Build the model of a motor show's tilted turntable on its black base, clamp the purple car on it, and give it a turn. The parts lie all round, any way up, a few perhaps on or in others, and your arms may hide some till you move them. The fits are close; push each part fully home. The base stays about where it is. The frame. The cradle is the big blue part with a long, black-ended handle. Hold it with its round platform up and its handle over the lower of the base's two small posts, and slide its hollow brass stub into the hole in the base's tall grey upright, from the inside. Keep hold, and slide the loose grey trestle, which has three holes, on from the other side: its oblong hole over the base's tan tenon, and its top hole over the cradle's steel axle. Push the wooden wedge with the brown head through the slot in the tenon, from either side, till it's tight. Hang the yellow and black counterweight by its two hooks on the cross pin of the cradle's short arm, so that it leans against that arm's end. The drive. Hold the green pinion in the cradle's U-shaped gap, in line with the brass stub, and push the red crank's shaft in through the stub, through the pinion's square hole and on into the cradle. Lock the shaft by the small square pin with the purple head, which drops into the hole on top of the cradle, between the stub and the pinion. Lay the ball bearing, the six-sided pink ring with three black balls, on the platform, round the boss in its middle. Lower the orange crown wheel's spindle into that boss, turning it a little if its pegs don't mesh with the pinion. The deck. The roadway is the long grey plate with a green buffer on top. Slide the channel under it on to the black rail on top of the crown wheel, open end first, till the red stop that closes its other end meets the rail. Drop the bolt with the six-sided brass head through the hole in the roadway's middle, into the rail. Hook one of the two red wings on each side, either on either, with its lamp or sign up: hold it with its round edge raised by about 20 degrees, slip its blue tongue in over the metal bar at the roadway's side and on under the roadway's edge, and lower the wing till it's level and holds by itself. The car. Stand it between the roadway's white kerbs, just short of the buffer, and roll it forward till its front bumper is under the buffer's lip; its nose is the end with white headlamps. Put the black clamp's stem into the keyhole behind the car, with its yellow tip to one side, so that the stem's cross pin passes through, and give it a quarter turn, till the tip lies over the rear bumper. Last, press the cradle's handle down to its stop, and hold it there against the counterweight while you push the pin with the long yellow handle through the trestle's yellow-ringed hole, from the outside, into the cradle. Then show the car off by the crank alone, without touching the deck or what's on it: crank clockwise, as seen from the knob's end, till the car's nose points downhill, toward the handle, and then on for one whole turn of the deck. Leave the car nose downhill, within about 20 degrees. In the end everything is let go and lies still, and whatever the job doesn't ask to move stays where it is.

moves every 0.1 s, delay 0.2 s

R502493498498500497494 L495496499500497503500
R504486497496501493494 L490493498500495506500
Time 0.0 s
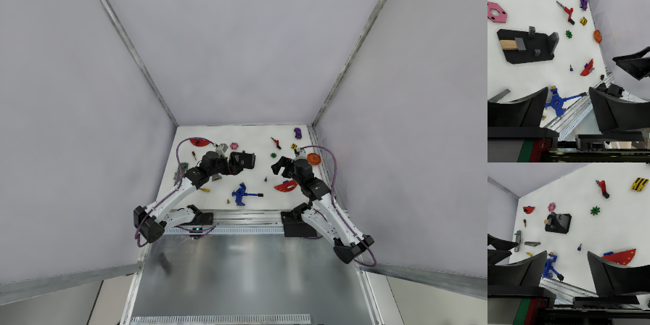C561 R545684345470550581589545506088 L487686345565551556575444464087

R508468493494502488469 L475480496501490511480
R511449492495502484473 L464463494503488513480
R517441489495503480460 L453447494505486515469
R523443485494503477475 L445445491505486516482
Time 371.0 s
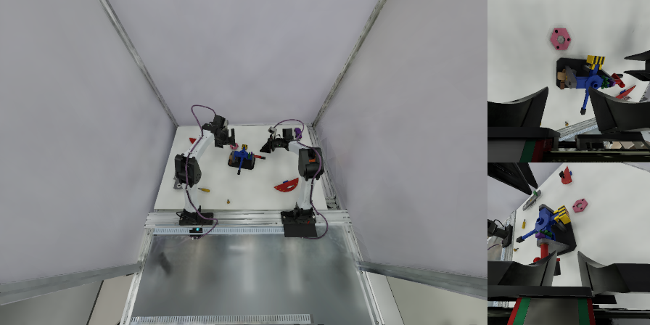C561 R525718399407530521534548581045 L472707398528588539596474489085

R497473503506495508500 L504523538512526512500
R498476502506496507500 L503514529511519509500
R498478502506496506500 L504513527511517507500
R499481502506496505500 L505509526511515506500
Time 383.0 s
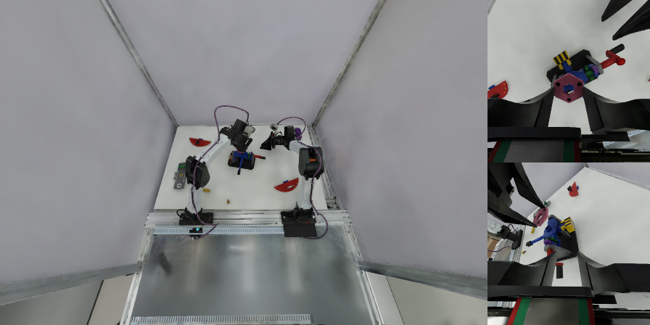C561 R525711400404520519527550583045 L493705390529587540575505435059

L510503499500501496490
L509506499500501496490
L509509499500501496490
L510508500501501496490
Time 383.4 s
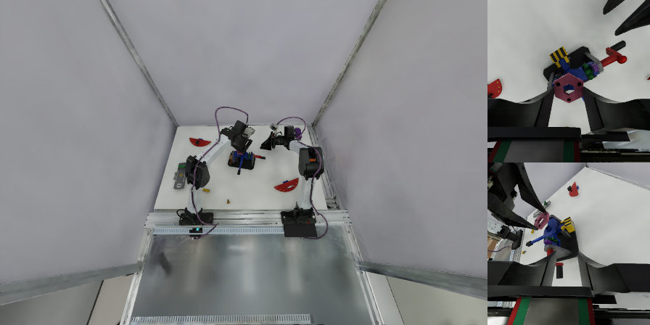C561 R525711400404520519527550583045 L493707389529588538576503435059

L511502503502502495490
L511498504503502495490
L511496504503502495490
L511497504503502496490
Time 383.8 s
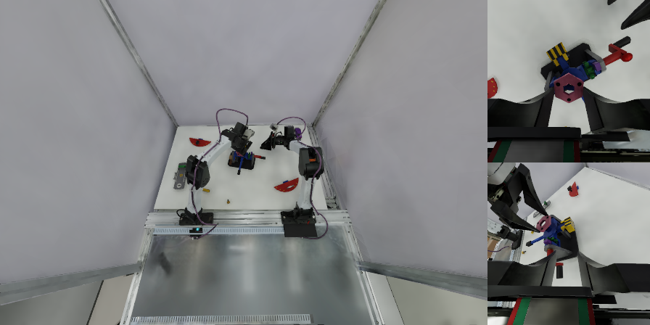C561 R525711400404520519527550583045 L492710388528589536577502436059

L510497503503502496490
L509497502502502496490
L507498501502501497490
L505497500
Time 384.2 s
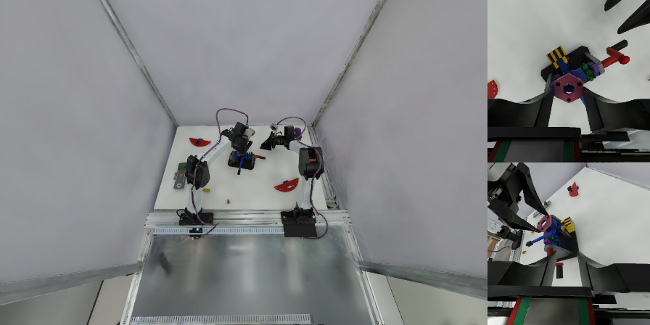C561 R525711400404520519527550583045 L494710388530588538576501435059

L502497500
L501496500
L499496500
L498496500
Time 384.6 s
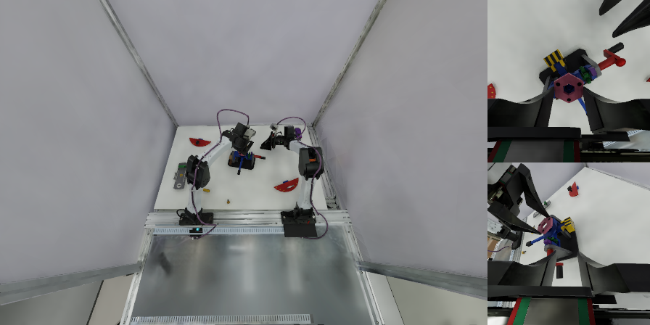C561 R525711400404520519527550583045 L495711389533587538575500434059

L498496500
L498496500
L499496500
L499496500
L499496500
L498496500
L499500499500500500490
L499503499499501501490
L499507499
L500507499
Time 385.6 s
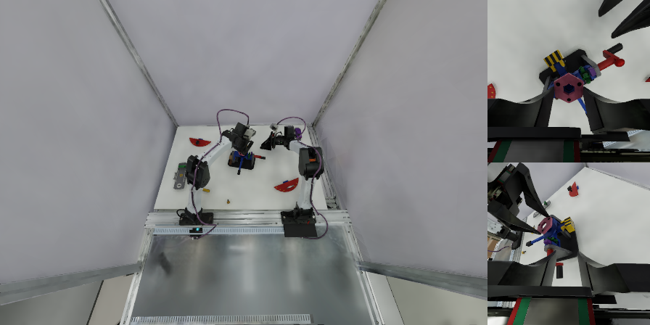C561 R525711400404520519527550583045 L496710389533586538576500435059

L499507499
L499507499
L500507499
L499507499
L499507499
L500507499
L500507499
L500507499
L500507499
L500506499
L500505499
L500505500
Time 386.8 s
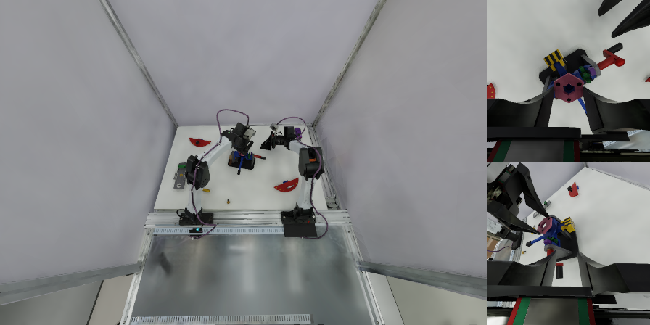C561 R525711400404520519527550583045 L495710388533586538576500435059

L500505500
L500504500
L500504500
L500504500
L500503500
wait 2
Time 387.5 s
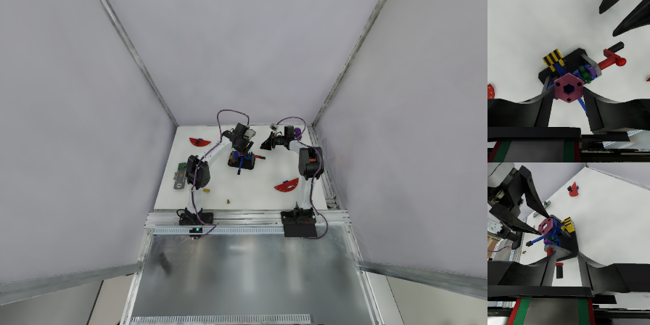C561 R525711400404520519527550583045 L495711388532587537575500434059

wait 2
L500501500
L500503500
L500503500
L501502501
L501501502
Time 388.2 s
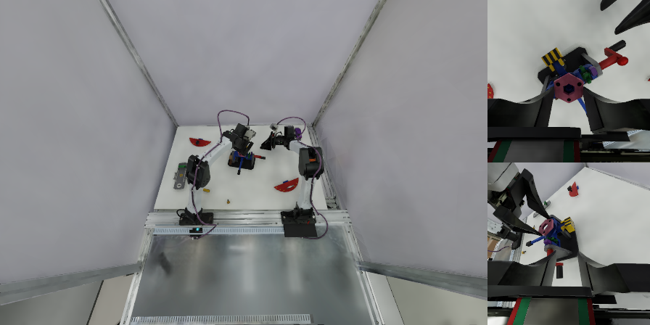C561 R525711400404520519527550583045 L495713388532587536575500434059

L501502502
L501502501
L501502501
L500502500
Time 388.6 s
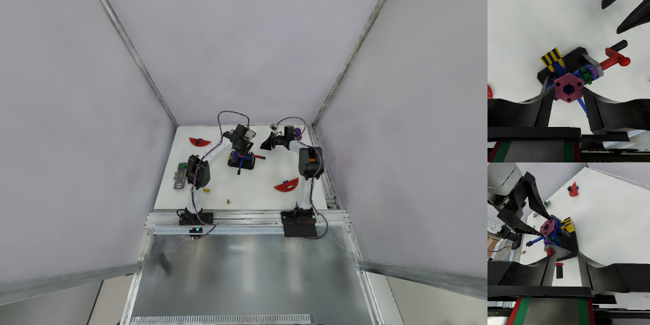C561 R525711400404520519527550583045 L495714388532587537575500434059

L500502500
L500502501
L500501500
hold
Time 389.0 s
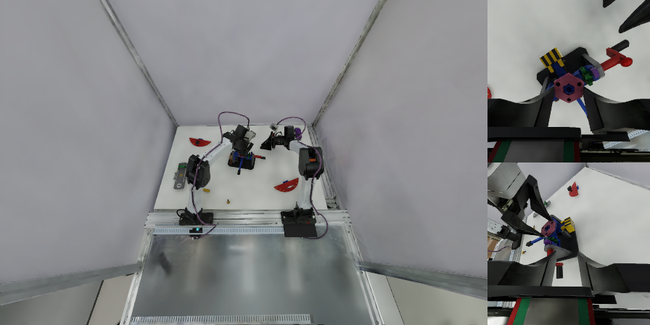C561 R525711400404520519527550583045 L495715388532587537575500434059

hold
hold
hold
R502500499500503498500 L500501500500500500528
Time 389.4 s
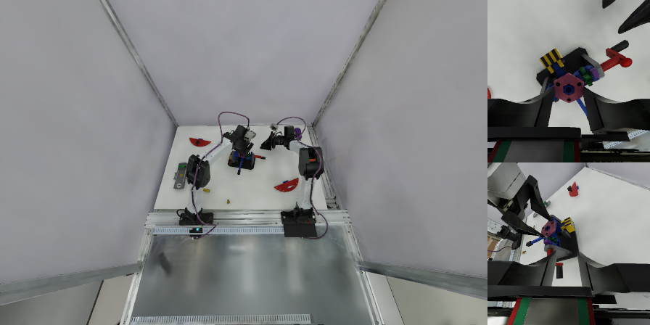C561 R525711400404520519527550583045 L496715388533587537575500434059

R505501499499507497500 L499501500500500500528
R516502497499513494500 L498495498500500500526
R526502494498519491500 L497486498
R538496493499523489500 L495480495
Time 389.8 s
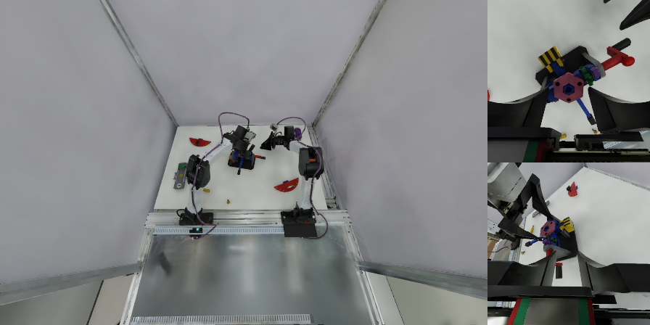C561 R525713400404522520529550582045 L495716388532587536575500434084

R547492495501525488500 L492474493
R537492499501519490500 L492474493
R538498497500519490500 L493475494
R539504494498519490500 L496476496
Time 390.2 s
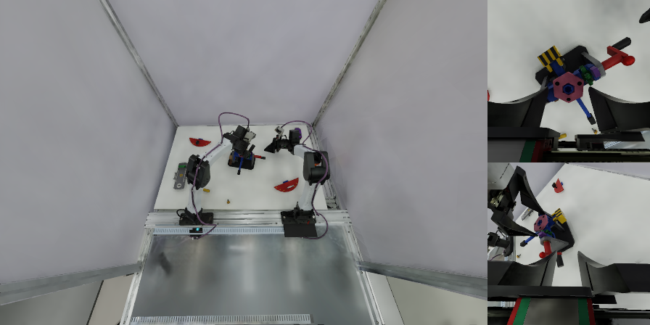C561 R535713397412531536547548574045 L495716387532588536575500434085

R536508490496517491500 L497477498503500498500
R542505490496518491500 L497478499503500498500
R544504490496519490500 L497478499503499498500
R539507487495517491500 L498480499503500498500
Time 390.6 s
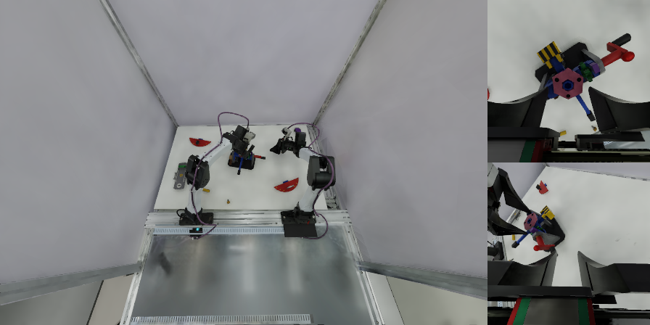C561 R545713396422537550562544565045 L494715386531588535575500434085

R542508485495518490500 L499486500
R544508486495518490500 L500494501
R541509485495516491500
R545510485495517490500 L501502501
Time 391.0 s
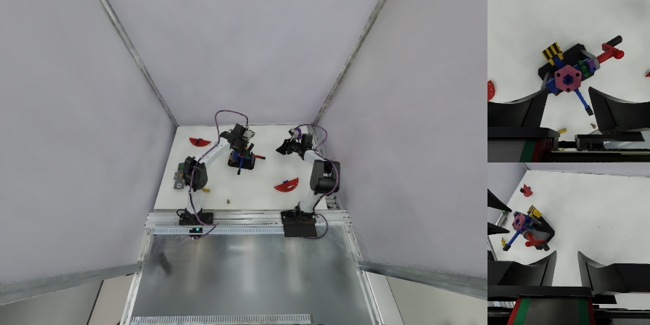C561 R556713395433543561575541553045 L494709385533587537575500434085

R546510484495517489500 L501502502
R542511484495516490500 L501502502
R544510483494517489500 L502502502
R546510483494518489500 L502501502
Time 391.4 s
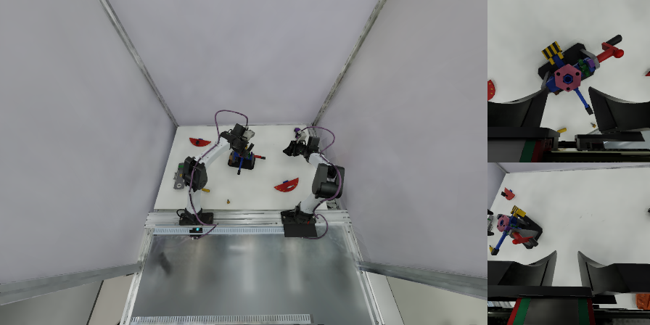C561 R569714392447550569585537538045 L493709385533587537575500434085

R542511483494516490500 L502501502
R545512482494517490500 L502501502
R546512482493517489500 L501502502
R541512483493516490500 L501503502
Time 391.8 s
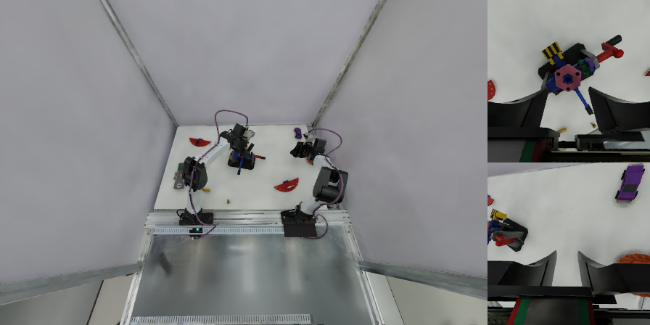C561 R582715390463555574592531523045 L493709385533587537575500434085

R543511483493517490500 L501503501
R545511482493518489500 L501503501
R540510483494516490500 L500503501
R543510482493517490500 L500503501
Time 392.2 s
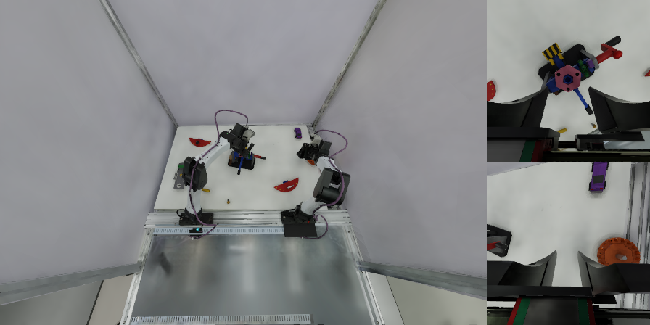C561 R594718388479561576597525507045 L494709385533587537575500434085

R541510483493517490500 L500502501
R538510484493516490500
R535510486493516491500
R530509488493515492500
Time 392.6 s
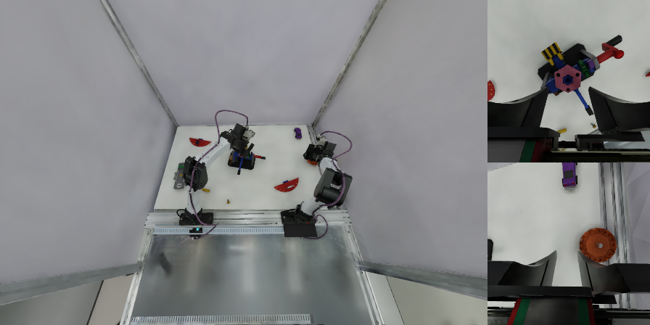C561 R605719386495565576598517491045 L494709385533587537575500434085

R527509490494514493500
R525509491494513494500
R522509492495511495500
R518508494496509496500
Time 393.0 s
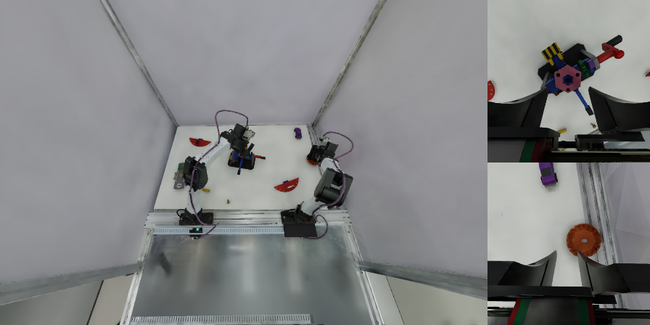C561 R613721384508568573598509480045 L494710385533587537575500433085

R516506496496509496500
R516506498497510496500
R516506499497511496500
R517505501497512495500
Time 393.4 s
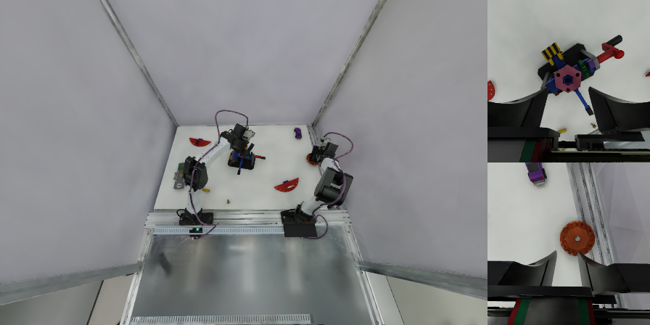C561 R616723382514570570597506475045 L494710385533587537575500433085

R515502502498510495500
R513499503499508496500
R509497504500506497500
R507496504501504497500
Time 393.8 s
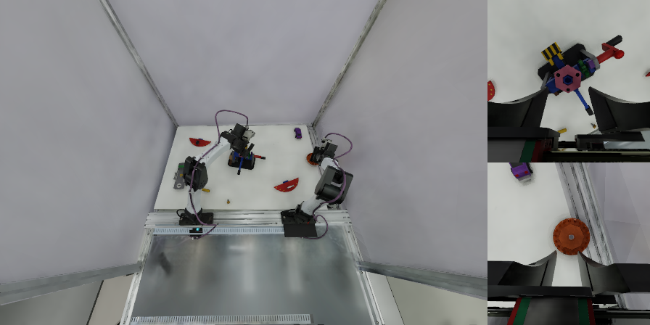C561 R619725381521572566594503467045 L494710385533587537575500433085

R506497503501504497500
R505498503501503498500
R505498503501503498500
R504498503
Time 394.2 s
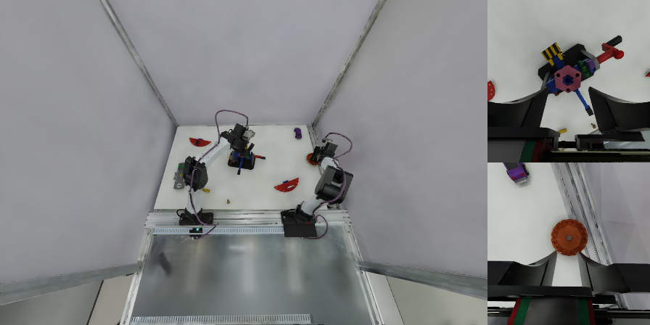C561 R620725381523572565594502465045 L494709385533587537575500433085

R503498502
R501498502
R500498501
hold
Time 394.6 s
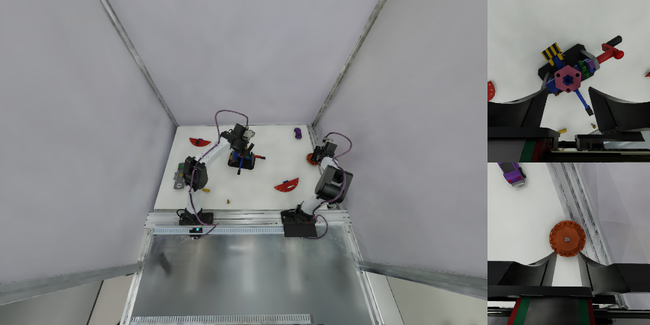C561 R621725382526571565593500463045 L494709385533587537575500433085

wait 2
R501505505
R503510509
R504514512
R503515512
R502509508
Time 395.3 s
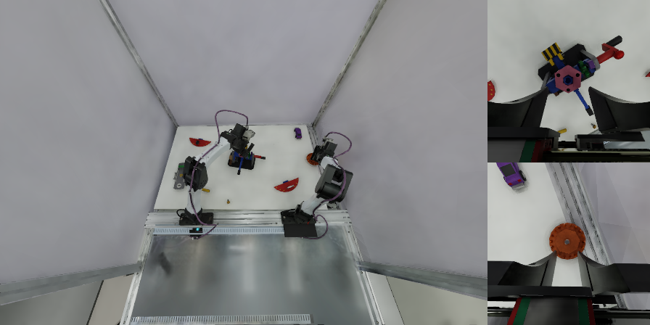C561 R622726384526571565593500463045 L494709385533587537575500434085

R503505508
R504503508
R503503506
R503506505
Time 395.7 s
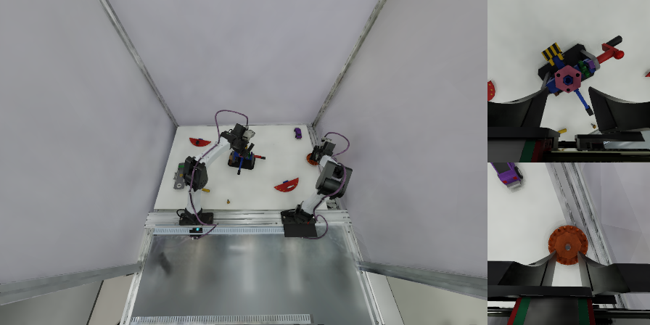C561 R622729386526571565593500463045 L494709386533587537575500434085

R502507504
R502506504
R502506504
R501505503
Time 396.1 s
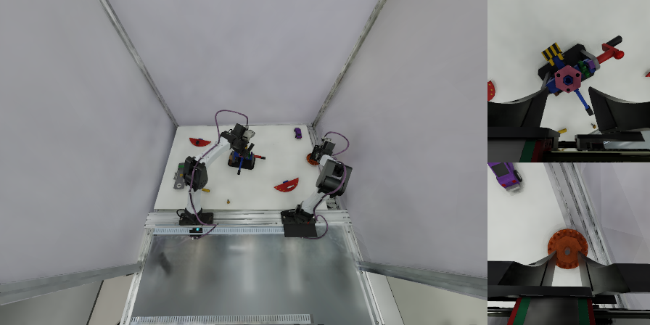C561 R623730388526571565593500463045 L494709386533587537575500434085

R502504504
R501504503
R501503502
R501502501
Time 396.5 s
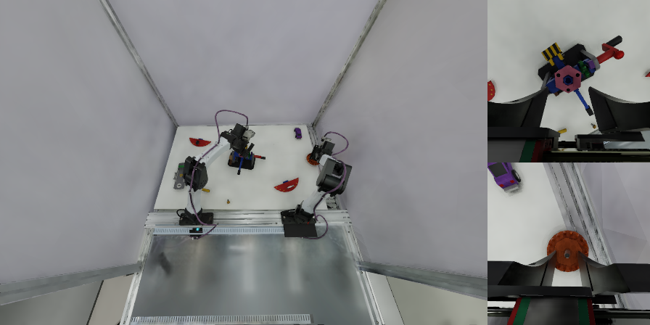C561 R623732389526571566593500463045 L494709386533587537575500434085

R500502500500500500483
R500502500499500500483
R500503499499499500488
R500503499
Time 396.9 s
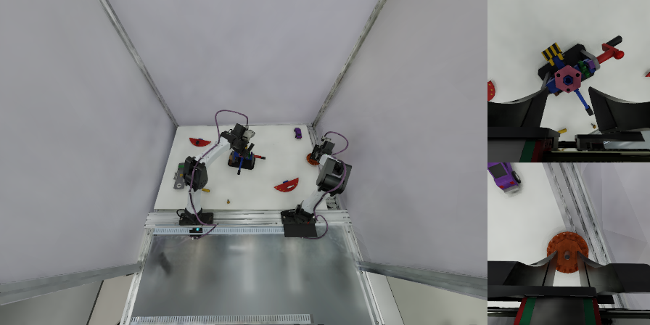C561 R624732390526571566593500463035 L494709386533587537575500434085

R500502499
hold
hold
R500501499500500500472
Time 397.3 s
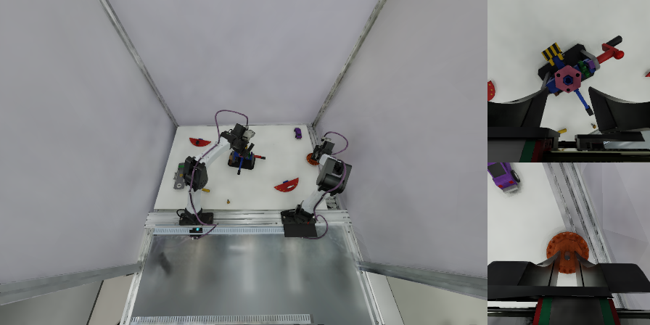C561 R624732390526571566593500463029 L494709386533587537575500434085

R500501499500500500472
R500501499500500500483
R499501498499500500490
R499501499499500500490
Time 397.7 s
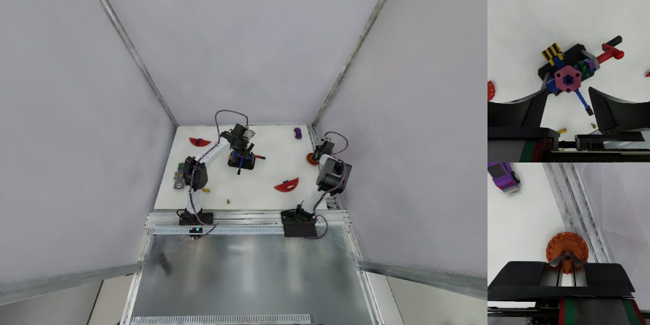C561 R624732390526571566593500463012 L494709386533587537575500433085

R499501498499500501490
R499501499
hold
R499501498
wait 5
R500490499 L495498489501499499500
R500480500 L489496479502499498500
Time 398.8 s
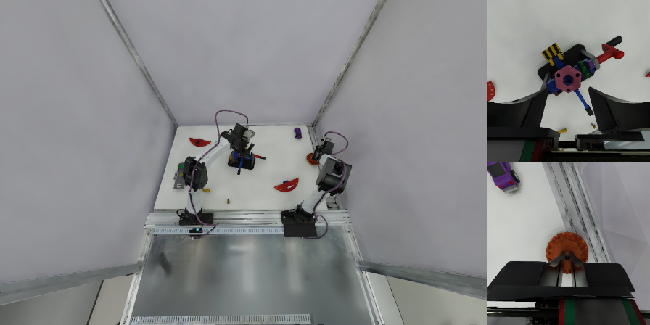C561 R624732390526571565593500463012 L494709386533587537575500433086

R496471501503500501490 L482495466503498498500
R492463502508501501490 L478489458504497497500
R490460504511502501490 L482485464506497496500
R479456507515502503490 L483487467506497496500
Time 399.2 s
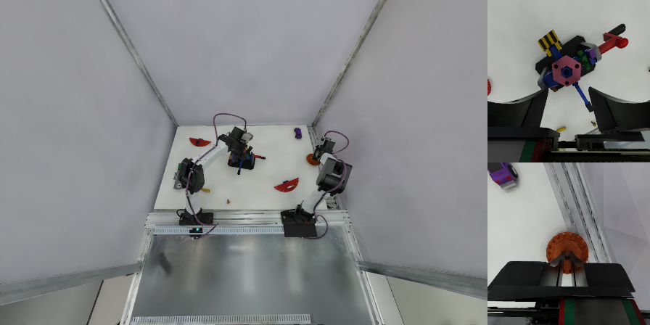C561 R623731388524574562593501463012 L490710380533587537575500434086

R467461506517502505490 L485493467504497497500
R456467503517502507490 L483499462502497498500
R466476503514502506490 L488502471501497499500
R469473507516503506490 L487501471502496499500
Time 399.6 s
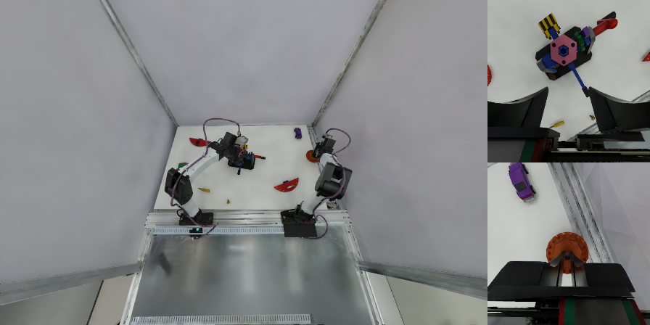C561 R617722389524569568592506462012 L484705370537583542575500434086

R471469509518504506490 L486500470502496499500
R463467507519504507490 L480503462502496499500
R470469507517503506490 L484503470501496500500
R471467509518503506490 L486501474502496499500
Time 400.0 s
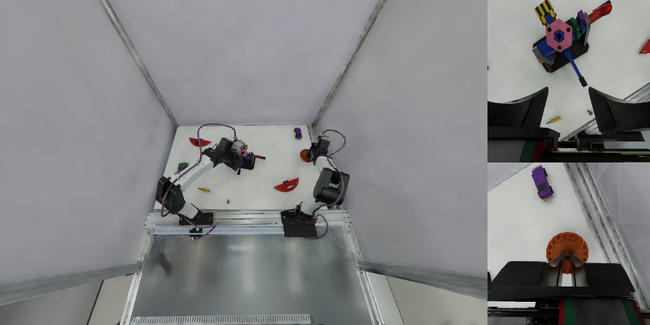C561 R606718388519566573591516462012 L480703361538581545576500435086

R472469509518504507490 L487504476501496500500
R465470506518504508490 L483510469500496500500
R471473506515503506490 L486509475499496501500
R471469507516504507490 L490506486497495498500
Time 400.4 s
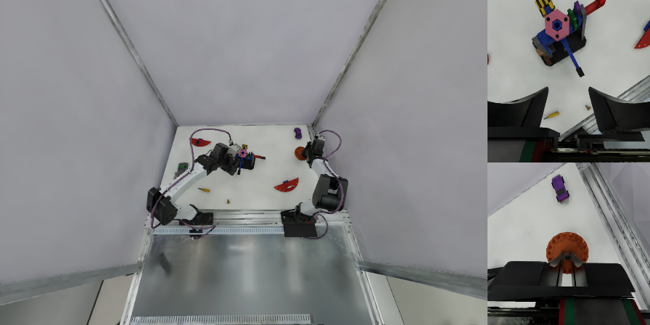C561 R596713389515560579590525464012 L477700354540578548577500436086

R472468508517505508490 L494506497495494497500
R465468506518505510490 L494509500492493495500
R472472506516504508490 L495509500492494496500
R472470506516504510490 L497506502491494494500
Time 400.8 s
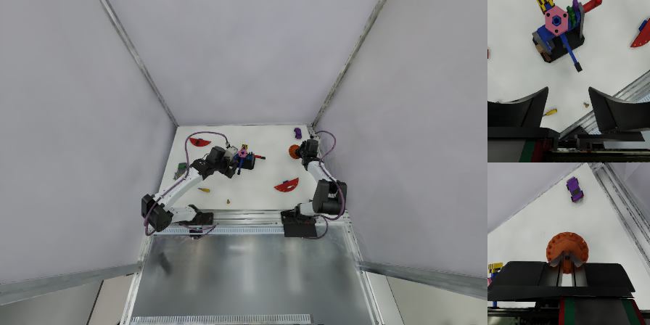C561 R585709389511554583588534466012 L475698351542576550578498437086

R473469506517504511490 L500503503490494491500
R466468505517504512490 L501499506488493489500
R472471505516503510490 L501498504490494491500
R472469506516503511490 L503496504490494490493
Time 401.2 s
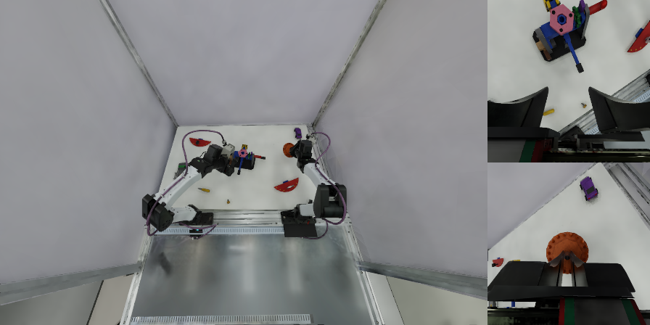C561 R574705390507549587584544468012 L473698353544576549581490442086

R473468506516504513490 L503497502489495489493
R466466505517504514490 L502496504487493487495
R472469504516503512490 L502498503489495490500
R471468504516503513490 L503497502488495490500
